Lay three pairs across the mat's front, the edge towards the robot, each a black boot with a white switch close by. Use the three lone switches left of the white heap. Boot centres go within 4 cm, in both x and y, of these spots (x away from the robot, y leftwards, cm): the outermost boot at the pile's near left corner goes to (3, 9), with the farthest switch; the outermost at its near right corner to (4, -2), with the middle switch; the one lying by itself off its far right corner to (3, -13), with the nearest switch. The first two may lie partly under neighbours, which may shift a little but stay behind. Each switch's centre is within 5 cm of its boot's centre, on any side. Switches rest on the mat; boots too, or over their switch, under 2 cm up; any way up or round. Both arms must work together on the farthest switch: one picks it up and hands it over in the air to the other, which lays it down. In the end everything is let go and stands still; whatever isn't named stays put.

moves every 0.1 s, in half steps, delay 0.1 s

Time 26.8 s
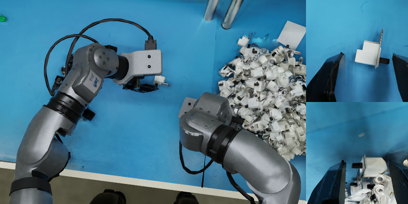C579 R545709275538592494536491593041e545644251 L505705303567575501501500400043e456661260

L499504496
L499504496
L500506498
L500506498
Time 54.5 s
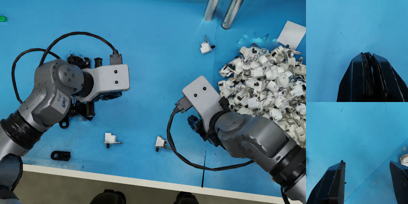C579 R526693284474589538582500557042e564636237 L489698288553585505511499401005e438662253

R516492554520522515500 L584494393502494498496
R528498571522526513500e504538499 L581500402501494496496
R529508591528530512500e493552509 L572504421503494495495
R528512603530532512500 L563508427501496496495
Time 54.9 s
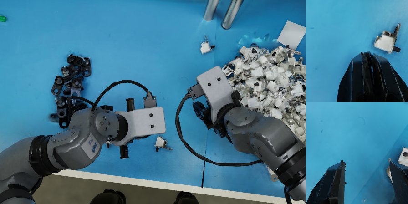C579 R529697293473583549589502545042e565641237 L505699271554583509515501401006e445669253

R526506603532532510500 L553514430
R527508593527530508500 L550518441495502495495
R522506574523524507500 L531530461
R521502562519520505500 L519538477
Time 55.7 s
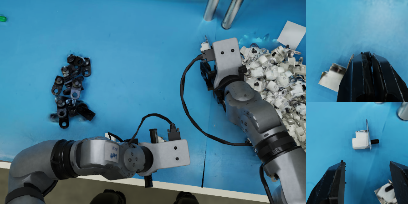C579 R535702314483570569597501523042e558652242 L513706261555583509514502401005e449672253

R499490506 L507502493
R497490506 L507500493
R497490506 L507500493
R497490506 L507500493
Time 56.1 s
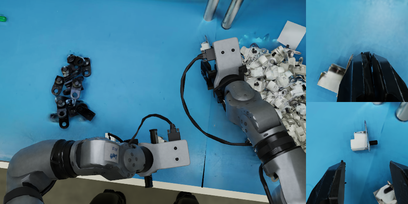C579 R535702314483570569597501523042e558652242 L513707261555583509514502401005e449671253

R497490506 L507500493
R497490505 L507500493
R497490505 L507500493
R497490505 L507500493
R501492504 L507500493
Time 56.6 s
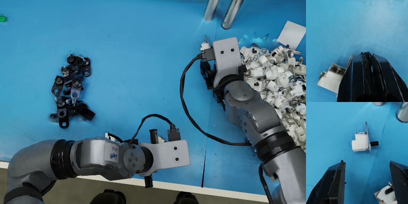C579 R535702314483570569597501523042e558652242 L513707261555583509514502401005e449671253

R501492504 L507500493
R501492504 L507500493
R501492504 L507500493
R501492504 L507500495
R499494504 L507500493
R498496502 L507500495
L507500495
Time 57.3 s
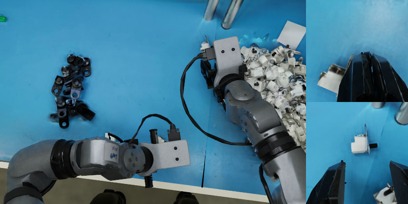C579 R535701314483569570597501523042e557652242 L513707261555583509514502401005e449671253

L507500493
R499504506500498502500 L507500495
R498508512500494502500 L507500495
R495518523500490500500 L507500493
R494526531500488498500 L507500495
R498526533499492496500 L507500493
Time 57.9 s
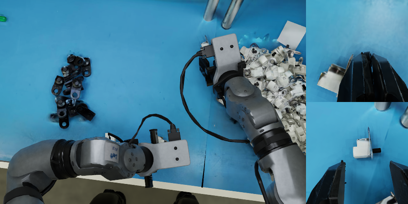C579 R532704318477569569596503528042e554653244 L513707261555583509514502401005e449671253

R508524529 L507500493
R513516520 L507500493
R510510515 L507500493
R507504507 L505500495
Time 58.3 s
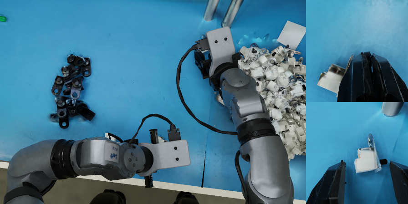C579 R532707322477569569596503529042e547655248 L513707261555583509514502401005e449671253

R505500503 L507500493
R504498501 L507500493
R504498501 L505500495
L505500493
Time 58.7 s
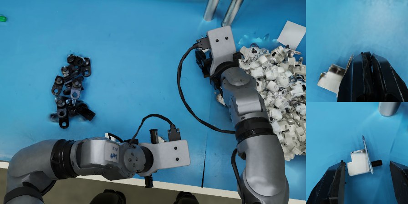C579 R532708322477569569596503529042e545655248 L513707261555583509514502401005e449671253

L507500493
L507500495
L505500493
L505500493
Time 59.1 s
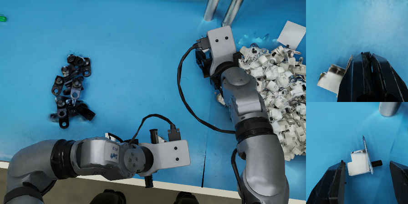C579 R533708322478569569596502529042e545655248 L513707261555583509514502401005e449671253

L505500495
L505500493
R498500500500496500500 L507500495
R496500501502494500500 L507500495
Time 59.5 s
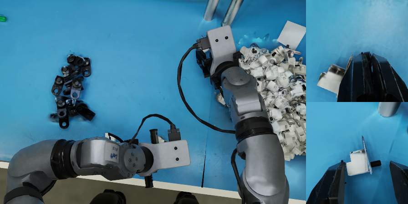C579 R532708322477569568595502530042e545655248 L513707261555583509514502401005e449671253

R498500502502492500500 L505500495
R494500501502490500500 L505500495
R500502500502490500500 L505500495
R498500500502490500500 L505500495
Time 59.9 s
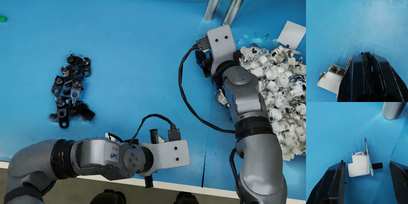C579 R532707322473568568594501535042e544655249 L513707261555583509514502401005e449671253

L505500495
L505500495
L507500495
L507500495
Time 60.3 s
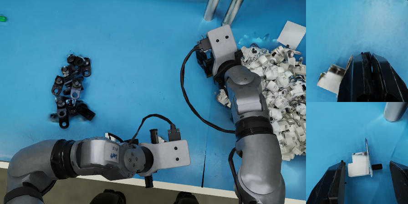C579 R532707322472568568593501537042e544656249 L513707261555583509514502401005e449671253

L505500495
L505500495
L505500495
L505500495
R500502500500500500460 L507500495496500499515
R500502500500500500460 L507500493496500499515
R500500500500502500468 L505500495498500498511
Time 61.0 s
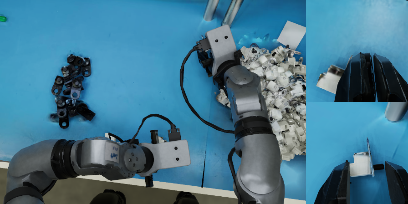C579 R532707322472568568593501538033e543656249 L514707260555583508514501401018e449671253

R500500500500502500468 L503498495
R500500500500500500468 L504498497
L504498497
L505498495
